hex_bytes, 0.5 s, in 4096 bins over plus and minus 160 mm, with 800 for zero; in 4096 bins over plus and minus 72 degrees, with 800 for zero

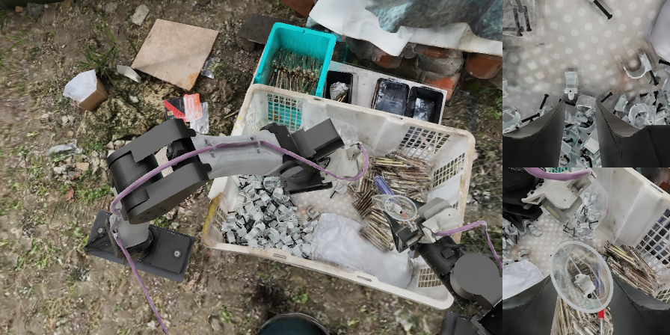R 162 819 97, -50 27 82, 85 -1 52, 46. L -23 948 168, 26 96 -9, 11 -13 -99, 30. Camera 1224, -13 97 21, 99 13 0

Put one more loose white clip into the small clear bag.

8008008008008008007BA8057DF85E80D801810ACC
